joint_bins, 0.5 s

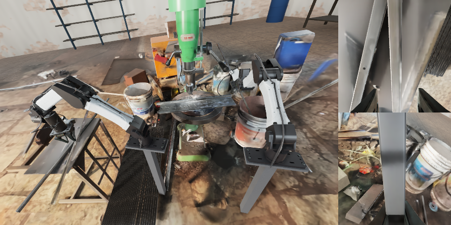R joints 6 149 97 33 -2 -27, 668 -206 28, 94 13 -33, 27 -86 43, 13. L joints 95 139 114 -66 0 68, -38 746 7, -1 -1 -100, 45 -89 1, 39. Camera -418 -6 569, 75 25 -62, 23 -97 -12

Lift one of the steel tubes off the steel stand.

126 146 134 138 128 125 0 128 135 108 156 128 128 80
